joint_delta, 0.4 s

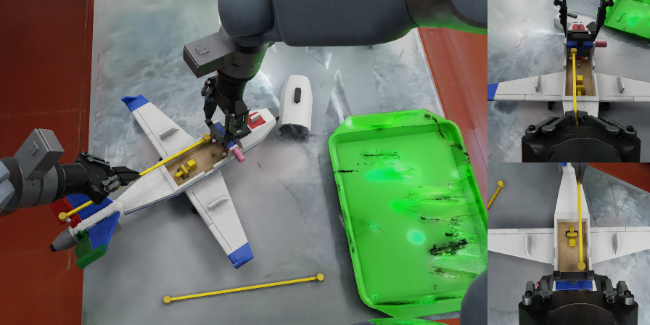R joints -112 -76 57 85 77 -6 -48, 504 -66 145, -4 24 -97, 98 19 0, 60. L joints -55 -36 105 -100 -71 14 36, 482 104 131, 13 -63 -77, -98 -21 0, 5. Camera 113 41 900, 38 -16 -91, -38 -92 0

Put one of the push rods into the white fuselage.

R454556507442479632434459 L506498501503501495496495
